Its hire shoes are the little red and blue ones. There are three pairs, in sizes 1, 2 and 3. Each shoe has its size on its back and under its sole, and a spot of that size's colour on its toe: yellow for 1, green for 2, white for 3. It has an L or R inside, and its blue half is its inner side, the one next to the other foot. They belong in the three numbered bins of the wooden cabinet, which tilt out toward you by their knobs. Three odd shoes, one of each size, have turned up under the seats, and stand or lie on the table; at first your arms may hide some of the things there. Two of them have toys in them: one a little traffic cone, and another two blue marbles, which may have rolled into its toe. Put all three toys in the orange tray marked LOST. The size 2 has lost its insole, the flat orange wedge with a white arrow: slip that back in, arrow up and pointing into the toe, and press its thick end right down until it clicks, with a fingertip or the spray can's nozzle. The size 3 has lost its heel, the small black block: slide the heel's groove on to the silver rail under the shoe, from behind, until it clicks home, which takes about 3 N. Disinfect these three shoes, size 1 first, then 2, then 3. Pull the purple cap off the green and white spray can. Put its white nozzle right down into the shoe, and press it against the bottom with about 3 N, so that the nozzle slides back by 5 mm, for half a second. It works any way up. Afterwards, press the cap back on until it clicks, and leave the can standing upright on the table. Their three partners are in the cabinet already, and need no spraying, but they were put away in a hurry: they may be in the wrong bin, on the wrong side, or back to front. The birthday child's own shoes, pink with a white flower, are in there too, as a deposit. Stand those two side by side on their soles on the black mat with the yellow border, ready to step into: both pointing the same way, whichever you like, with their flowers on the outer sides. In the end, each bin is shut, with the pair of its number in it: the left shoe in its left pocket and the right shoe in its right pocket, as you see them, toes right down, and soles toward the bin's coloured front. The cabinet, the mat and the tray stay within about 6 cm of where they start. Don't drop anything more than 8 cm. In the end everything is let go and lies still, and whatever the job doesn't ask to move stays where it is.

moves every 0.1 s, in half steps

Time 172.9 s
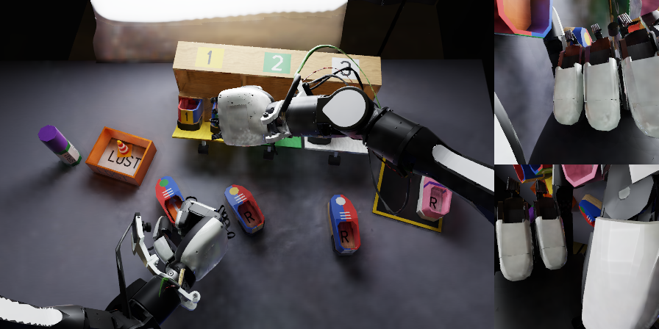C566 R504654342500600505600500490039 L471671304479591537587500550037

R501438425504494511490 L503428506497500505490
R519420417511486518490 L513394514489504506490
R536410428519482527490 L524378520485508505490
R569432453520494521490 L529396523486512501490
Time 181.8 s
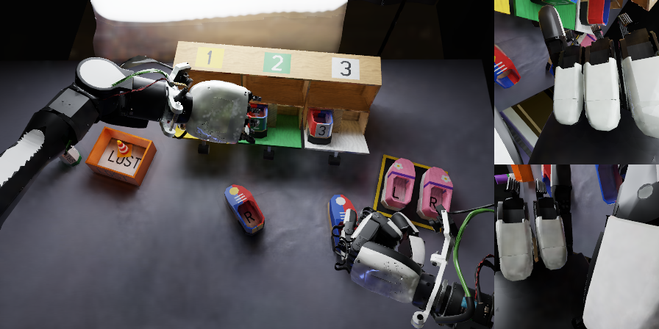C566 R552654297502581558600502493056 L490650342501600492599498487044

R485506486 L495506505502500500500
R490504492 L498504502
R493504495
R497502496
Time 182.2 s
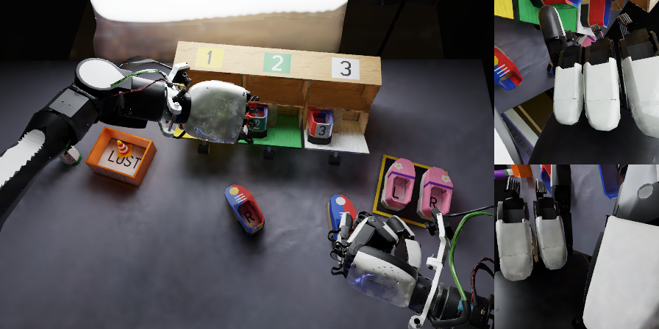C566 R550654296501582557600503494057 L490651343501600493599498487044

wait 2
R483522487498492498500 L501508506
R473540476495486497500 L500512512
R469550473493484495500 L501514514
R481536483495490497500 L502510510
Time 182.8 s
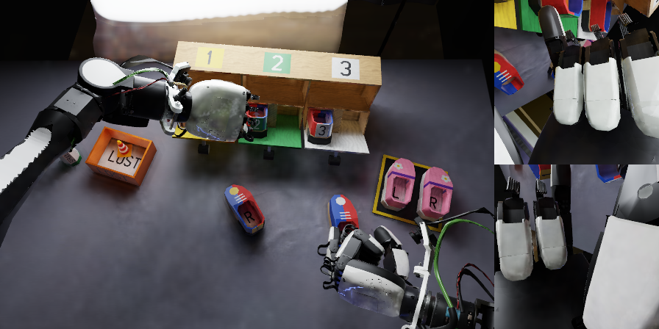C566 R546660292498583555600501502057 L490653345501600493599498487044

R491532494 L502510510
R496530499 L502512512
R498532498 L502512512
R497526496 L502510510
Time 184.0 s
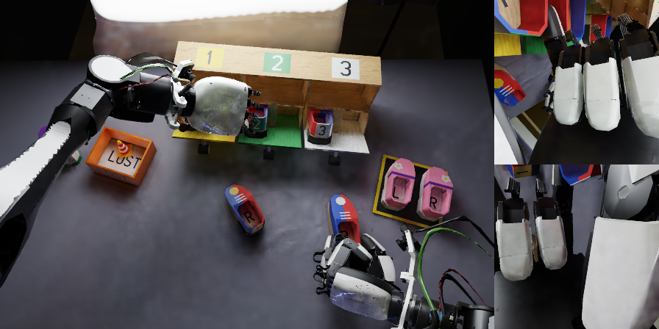C566 R545670291498584554600500503038 L490657349502600493599498487037

R502500502500500500486 L500502502500500500486
R502500502500500498486 L500502500500500500487
R500500502500500498486 L500502500500500500487
hold
hold
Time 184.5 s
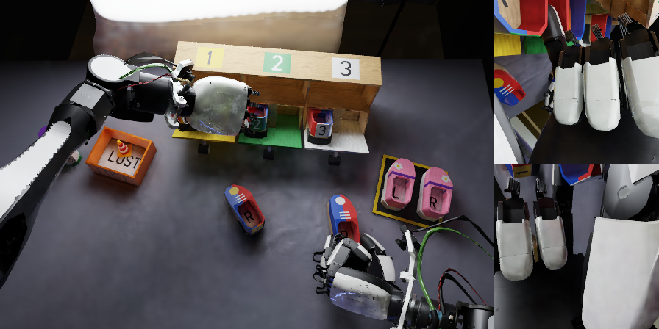C566 R545670291498584554600500504038 L490657349502600493599497487037

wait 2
R500470500498498500490 L498482476
R501440504496496503490 L491462453
R505418515491492508490 L490444425
R510406531490490512490 L490438410
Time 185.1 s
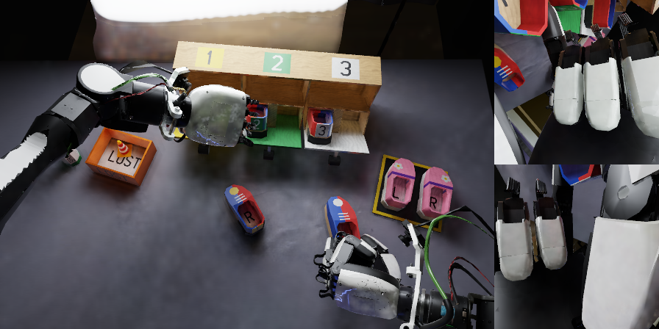C566 R543665289493589545600504507038 L489653342501600492599498488037

R520406551492494510490 L496428411499502496490
R522410563496496509490 L508418419498504490490
R522414573497500509490 L542416440499506486490
R520420576495502507490 L565422456499506486490
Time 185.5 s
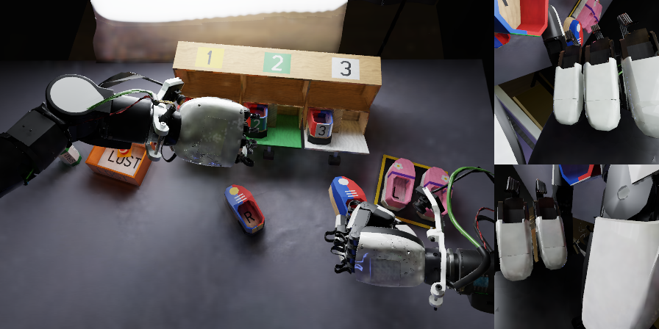C566 R546650297486594531599511511038 L492639326505599489599494486037

R513432573495504505490 L581446475502506489490
R507442570497504507490 L583466489503506493490
R503452560497504507490 L577480496504504497490
R503460560494506503490 L576496506504502501490
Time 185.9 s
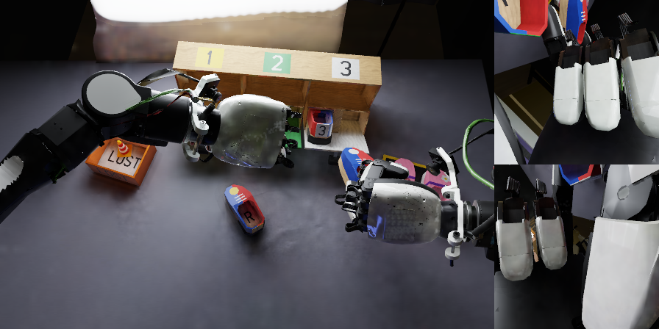C566 R549642308486596524599513507038 L506634324507599489598491484037

R501468559492506499490 L571510511505498503490
R496470558494506501490 L564516515505498503490
R495476540 L538508509
R493486520 L523514512501496504490
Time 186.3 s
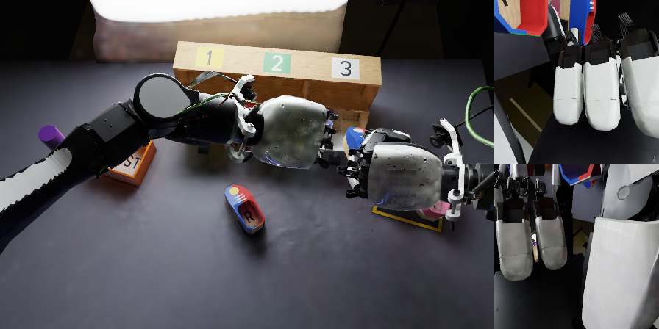C566 R550639317488597521599512501038 L517636325505599491598493484037

R494496503 L513520516501492506490
R491498497 L511520518503492506490
R494498499 L514516512
R496498499 L512512510500496502490
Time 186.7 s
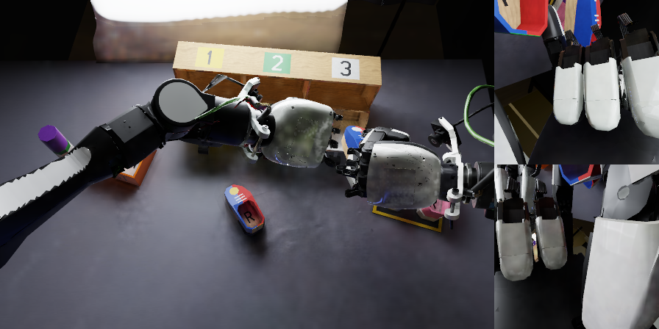C566 R549638317487597521599513502038 L519641328502600492599497488037

R496498499 L508510511
L506506509502496502490
L506506509
L508506509502498502490
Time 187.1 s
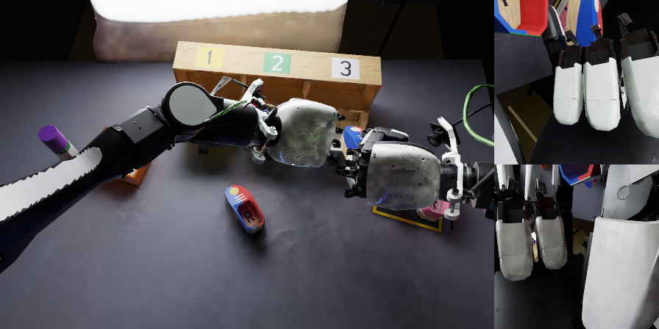C566 R549638317487597521599513503038 L520643329500600492599499489037

L505506507
L503500506
L501496504
L499494506
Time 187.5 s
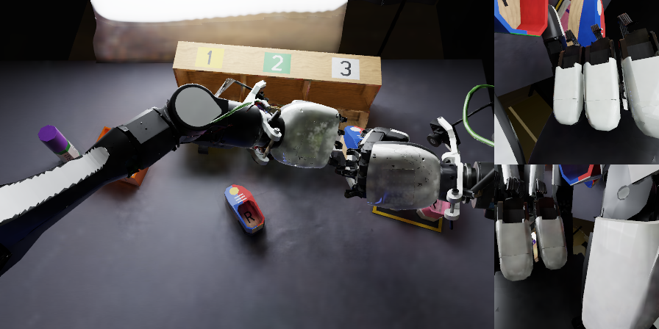C566 R549638317487597521599513503038 L521645329499600492599500489037

L499494504
L499494504
L500496502
hold
L502514512
L504532522
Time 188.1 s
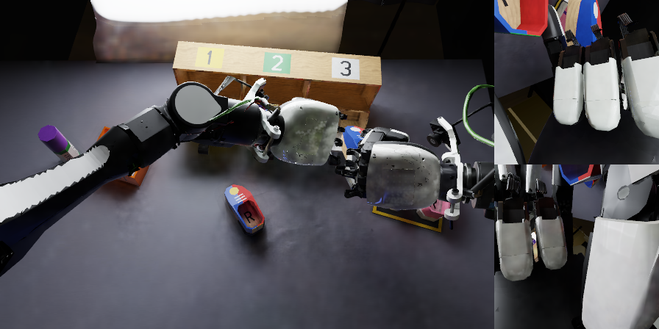C566 R549638317487597521599513503038 L521645331501600493599499490037

L504540536
L503538538
L501522528
L501516526
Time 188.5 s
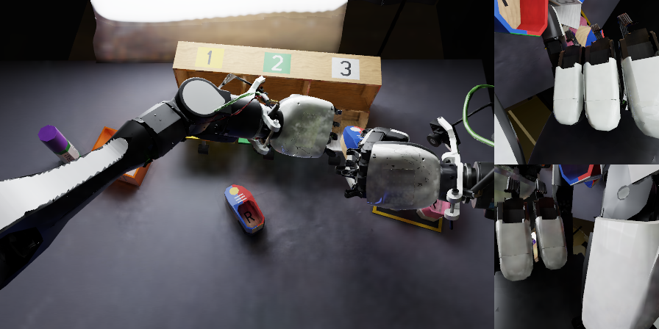C566 R549638317487597521599513503038 L521652337500600493600500490037

L503514526
L501516526
L499514518
L499512514
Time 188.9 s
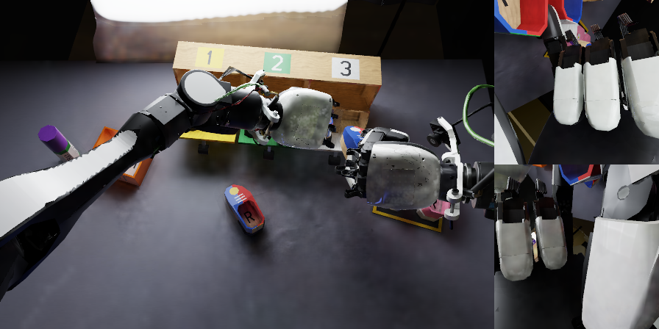C566 R549638317487597521599513503038 L522654342500600493600499490037

L503510514
L502508512
L502506512
L502506512
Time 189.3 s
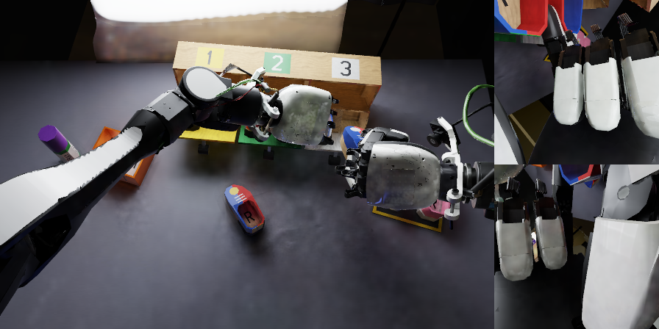C566 R549638317487597521599513503038 L522655344500600493600499490037

L502506512
L501504506500502500517
L500504502500502500517
L500502500500502500512
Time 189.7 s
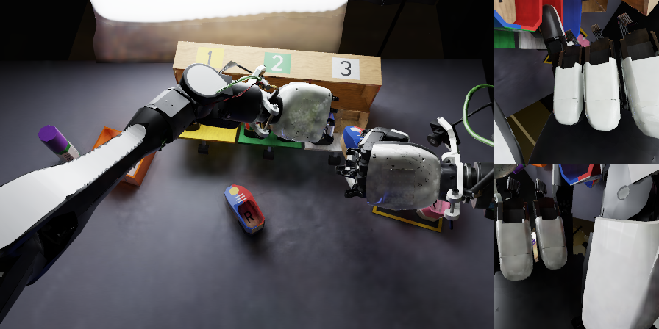C566 R549638317487597521599513503038 L522655345501600493599499490041

L500502498500500500507
L500502498500500500506
L500502498500500500505
L500504498
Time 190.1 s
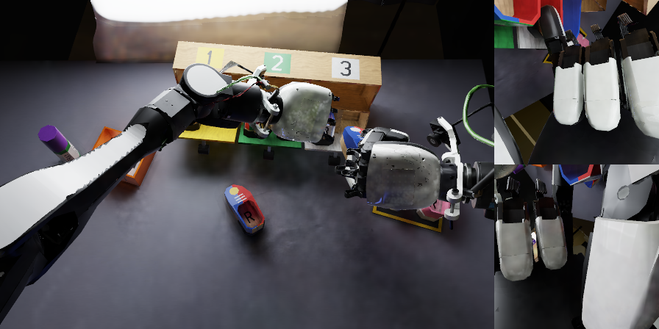C566 R549638317487597521599513503038 L522655345501600493599498490043

hold
hold
hold
hold
L496478480
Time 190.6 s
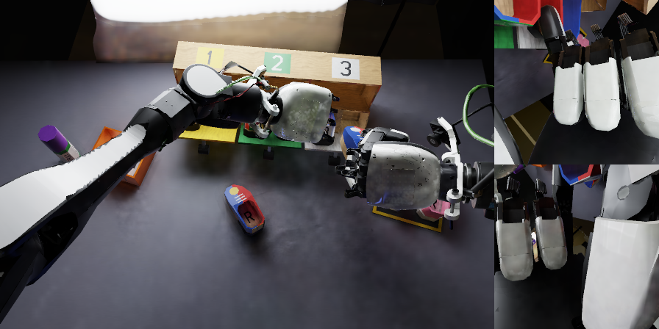C566 R549638317487597521599513503038 L522656345501600493599499490044

L493454461
L496450464502500498500
L495450462513492496500
L488458447522484496500
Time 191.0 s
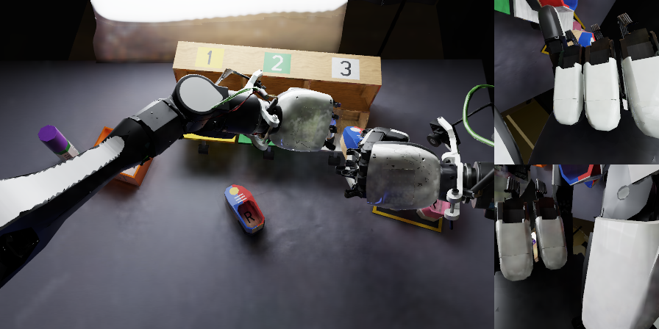C566 R549638317487597521599513503038 L520648338501600498600499494044

L490464445518488497500
R504508524489508494490 L487472441520486498516
R509514547479514487490 L479478441526480499516
R503512558481516487490 L478486433522478498513
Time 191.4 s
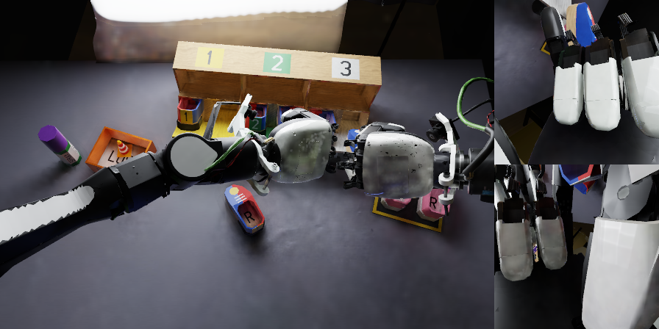C566 R551641320495599511600506496038 L517645327500599512600499506052

R495512550486514488490 L481494438516480499509
R492514534488510490490 L485496454512484500506
R489506518495504497490 L487500464510488500505
R492500510 L489502474508490501500
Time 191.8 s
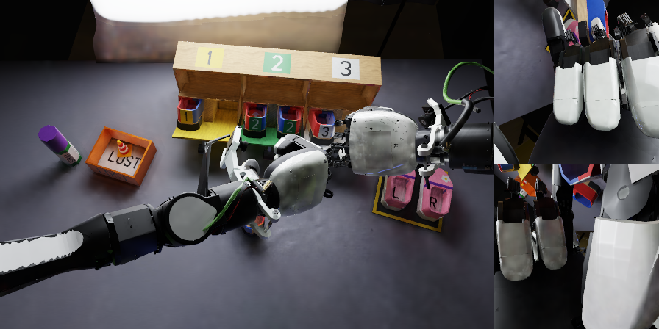C566 R551643326501600504599500490038 L514645319498598519599499515055

L492502479506490501500
L495500483506492501500
L497502484504492499500
L495502485504494499500
